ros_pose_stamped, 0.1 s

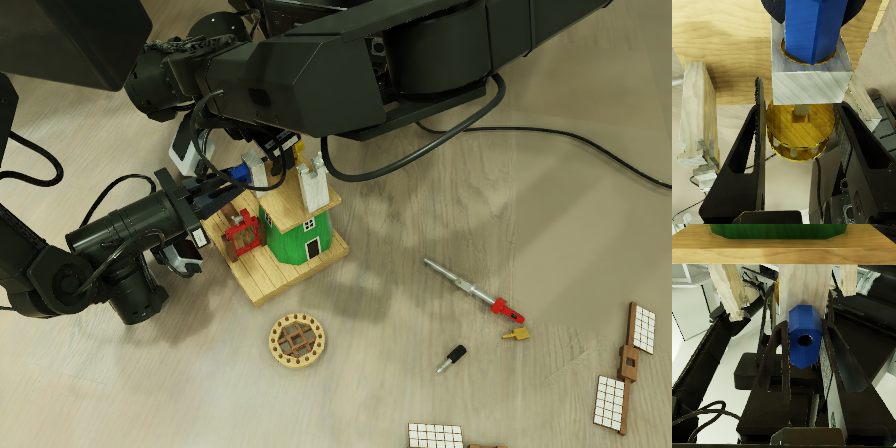R 167 -57 179, -75 66 1, -66 -75 0, 18. L 118 -13 191, -22 15 -97, -64 -77 3, 39. Camera 516 163 642, -56 -14 -82, -25 97 0
right_pose: {position: {x: 0.1672, y: -0.0574, z: 0.1794}, orientation: {x: -0.659, y: 0.248, z: 0.664, w: 0.252}}
right_gripper: {position: 0.0181}
left_pose: {position: {x: 0.1180, y: -0.0134, z: 0.1913}, orientation: {x: -0.932, y: 0.337, z: 0.127, w: 0.032}}
left_gripper: {position: 0.0385}

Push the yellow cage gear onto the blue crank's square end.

right_gripper: {position: 0.0000}
left_pose: {position: {x: 0.1206, y: -0.0155, z: 0.1914}, orientation: {x: -0.933, y: 0.336, z: 0.127, w: 0.032}}
left_gripper: {position: 0.0000}
